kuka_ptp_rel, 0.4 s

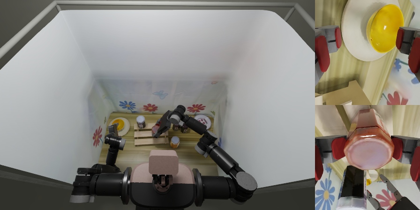R joints -20 119 -148 41 55 -79 -17, 449 52 162, 6 41 -91, -97 22 4, 57. L joints -98 -107 129 -129 38 118 -118, 475 398 82, 52 12 -84, 82 18 54, 106. Camera -84 18 1314, 57 2 -82, 2 -100 0

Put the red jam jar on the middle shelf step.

R: PTP_REL {A1 0.81, A2 0.72, A3 0.07, A4 -1.89, A5 0.44, A6 0.38, A7 -0.84}
R: GRIP(76.1)
